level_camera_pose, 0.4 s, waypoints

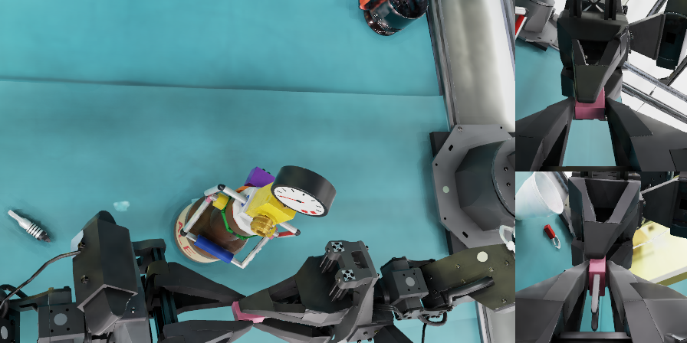R 205 527 0, -99 4 -12, -9 -87 48, 9. L 192 525 -2, 99 -2 10, 8 -50 -86, 21. Camera 696, 36 90 23, 93 -37 0
R551632250401504488491413548009 L548631250599498510508450414021

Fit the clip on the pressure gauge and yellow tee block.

R551632250401504488491413548022 L548632249599499511508450414000
